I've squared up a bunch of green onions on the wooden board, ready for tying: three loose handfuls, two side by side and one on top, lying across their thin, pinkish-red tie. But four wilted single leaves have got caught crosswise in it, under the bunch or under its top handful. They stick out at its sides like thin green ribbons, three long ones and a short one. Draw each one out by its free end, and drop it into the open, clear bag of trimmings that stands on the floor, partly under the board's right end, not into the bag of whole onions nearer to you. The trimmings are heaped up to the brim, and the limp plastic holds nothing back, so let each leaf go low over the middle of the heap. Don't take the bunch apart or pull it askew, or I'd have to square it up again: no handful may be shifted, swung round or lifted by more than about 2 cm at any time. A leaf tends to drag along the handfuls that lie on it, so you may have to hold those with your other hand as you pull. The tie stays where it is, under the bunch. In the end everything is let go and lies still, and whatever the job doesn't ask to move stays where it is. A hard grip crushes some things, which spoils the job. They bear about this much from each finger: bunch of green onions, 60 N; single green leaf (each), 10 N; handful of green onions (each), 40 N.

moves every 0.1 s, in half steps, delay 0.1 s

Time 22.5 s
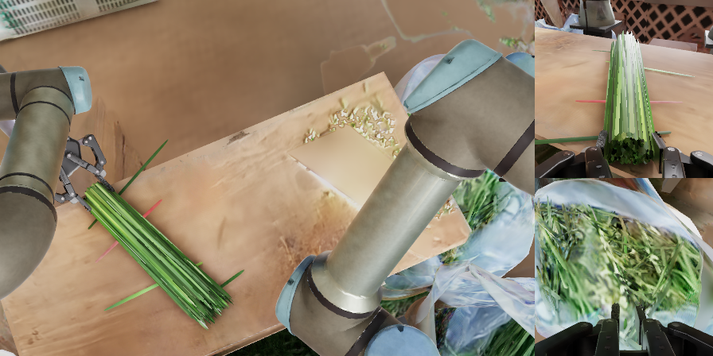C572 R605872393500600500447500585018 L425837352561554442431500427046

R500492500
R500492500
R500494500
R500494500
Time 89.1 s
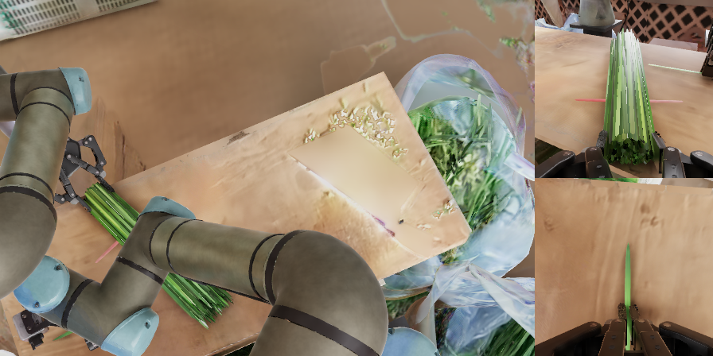C572 R426837298501600500454500589005 L425837352561554442432500427046

R518478480
R518478480
R517482484
R509488491
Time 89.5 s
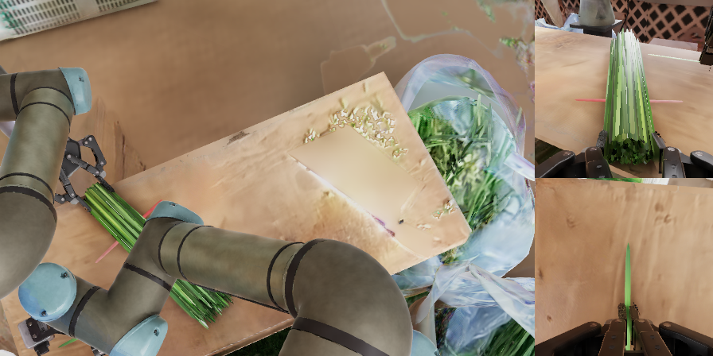C572 R429834295501600500454500589005 L425837352561554442432500427046

R502494496
hold
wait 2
R507492495
R518486491
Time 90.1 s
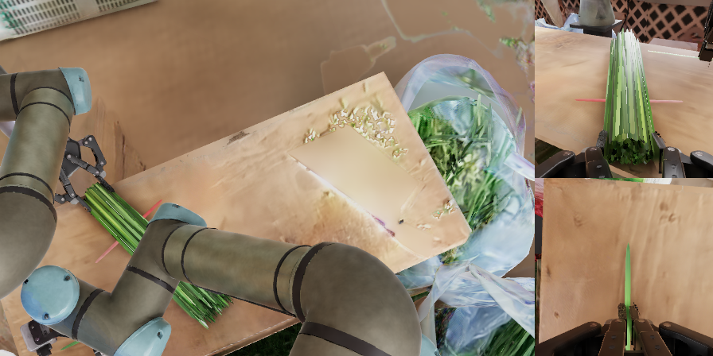C572 R430833294501600500454500589005 L425837352561554442432500427046

R526482488
R527482486
R526482488
R527482486
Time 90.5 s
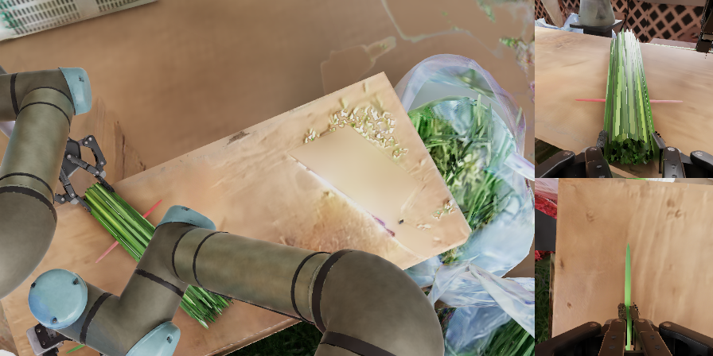C572 R433830292500600500454500589005 L425837352561554442432500427046

R523486489
R525488490
R527490491
R529488490
